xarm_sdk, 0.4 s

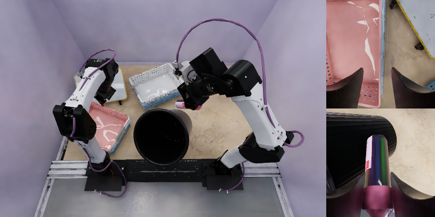R 205 -100 343, 36 39 -85, 71 -71 -2, 41. L 314 314 173, 3 51 -86, 89 -40 -21, 48. Camera -110 10 857, 48 -1 -87, 0 -100 0
right.set_servo_cartesian([205.1, -99.7, 343.1, -178.7, -32.1, 44.5])
right.set_gripper_position(379)
left.set_servo_cartesian([313.6, 314.3, 173.2, -166.3, -27.5, 59.3])
left.set_gripper_position(437)

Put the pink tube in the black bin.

right.set_servo_cartesian([227.2, -85.0, 372.5, -180.0, -42.3, 43.9])
right.set_gripper_position(0)
left.set_servo_cartesian([313.7, 314.3, 173.0, -166.3, -27.5, 59.3])
left.set_gripper_position(430)
